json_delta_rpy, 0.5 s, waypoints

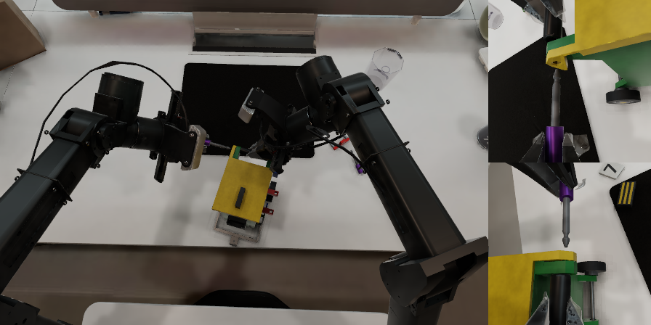R 381 -19 186, -12 70 -70, 89 -23 -39, 13. L 404 92 178, 21 -72 -66, -84 22 -50, 11. Camera 143 -4 756, 35 1 -94, 4 -100 0

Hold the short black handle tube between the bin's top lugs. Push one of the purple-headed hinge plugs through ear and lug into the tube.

{"right": {"position": {"x": 1.8, "y": -1.1, "z": -6.3}, "rotation": {"roll": -2.0, "pitch": 0.6, "yaw": 1.1}, "grip": 0.00}, "left": {"position": {"x": -0.5, "y": 0.2, "z": 0.2}, "rotation": {"roll": 0.1, "pitch": -0.1, "yaw": 0.2}, "grip": 0.00}}
